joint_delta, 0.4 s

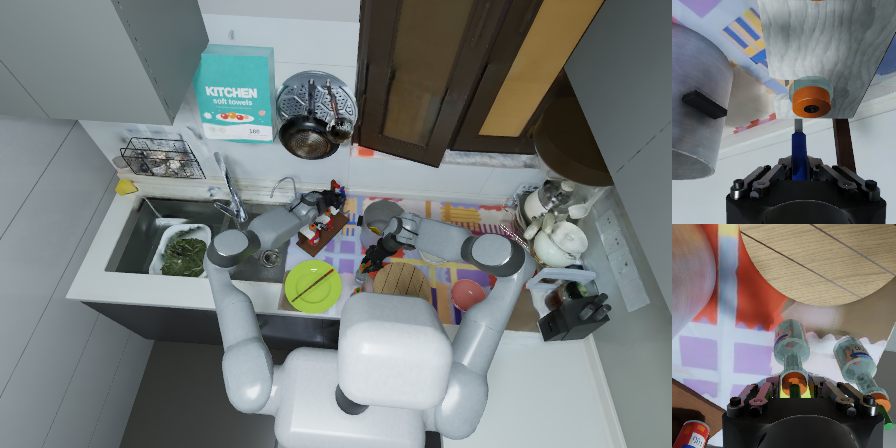R joints 51 67 -115 84 -110 7 41, 486 -35 110, -7 40 -91, -98 -18 0, 32. L joints -28 -63 88 -61 81 -9 -3, 781 62 163, 67 -47 -58, 57 82 -1, 17. Camera -89 42 1349, 52 3 -85, 9 -100 2

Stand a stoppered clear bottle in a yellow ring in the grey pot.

R499501499499499501499489 L502500501507501500494486
